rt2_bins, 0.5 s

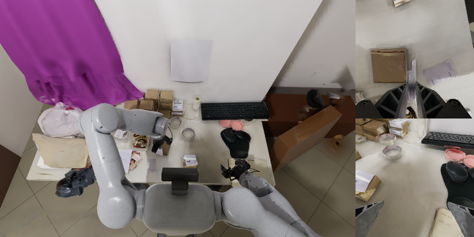R 278 -270 141, 73 30 -62, 38 -92 1, 81. L 364 109 131, 0 0 -100, -95 30 0, 8. Camera -127 17 1237, 52 -1 -85, 2 -100 2

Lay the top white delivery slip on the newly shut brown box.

0 128 128 128 128 128 128 0 167 112 96 128 128 128 255
